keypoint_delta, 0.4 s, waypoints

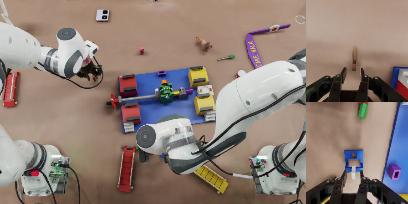R 70 963 143, 28 96 4, -14 0 99, 35. L -321 982 508, 0 100 -1, 99 0 17, 37. Camera 1027, -1 94 35, 100 1 0

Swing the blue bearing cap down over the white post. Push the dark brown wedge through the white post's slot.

R506510499496501501496500501 L499514509503501503494500504
